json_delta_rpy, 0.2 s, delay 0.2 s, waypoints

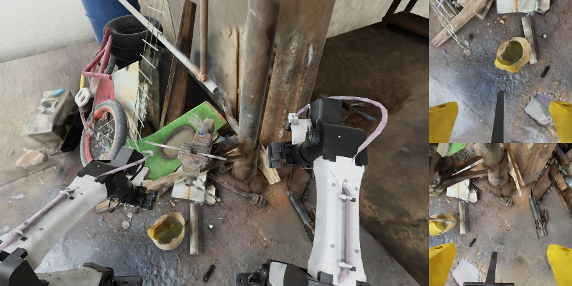R 276 -297 708, 48 0 -88, 1 -100 1, 94. L 247 177 519, 21 -1 -98, -21 -98 -3, 94. Camera -71 -66 1204, 63 -3 -77, -2 -100 1

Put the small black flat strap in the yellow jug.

{"left": {"position": {"x": -14.2, "y": -28.5, "z": -50.6}, "rotation": {"roll": 1.4, "pitch": 3.2, "yaw": -1.2}, "grip": 0.92}}
